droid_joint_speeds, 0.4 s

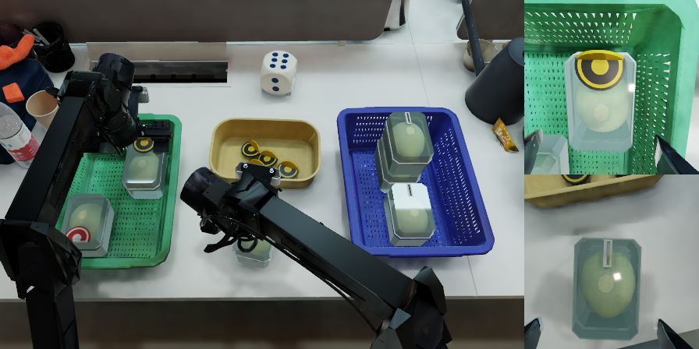R joints 54 124 118 -73 22 64, 330 31 132, 37 -8 -93, -21 -98 0, 88. L joints -5 127 128 -76 -2 -6, 486 269 141, 22 1 -97, 2 -100 0, 88. Camera -1 4 872, 51 1 -86, 2 -100 0

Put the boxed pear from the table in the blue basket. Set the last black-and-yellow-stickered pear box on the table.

[0.00, 0.01, 0.01, -0.02, 0.02, 0.00, 0.00, 0.00, 0.00, 0.00, 0.00, 0.00, 0.00, 0.00]
